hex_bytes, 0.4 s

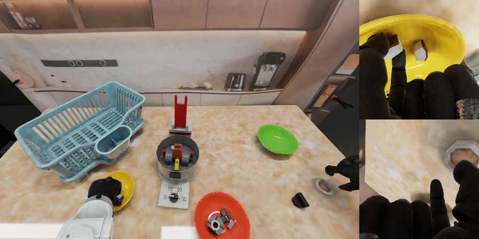R 574 551 226, 0 100 0, 8 0 -100, 36, tips -9 -131 187, -9 -169 186, -10 -141 106, 3 -138 95, 18 -131 88. L -224 591 181, 34 94 6, -57 15 81, 16, tips -1 141 179, 0 167 176, -14 141 92, 4 140 85, 17 139 82. Camera 615, 0 71 70, 100 0 0

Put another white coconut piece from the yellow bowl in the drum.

8008008008008008009898008008008008008008008008008008008008008008006CA7A158381D8028BFFFF800800800800800800800800800800800800800800800
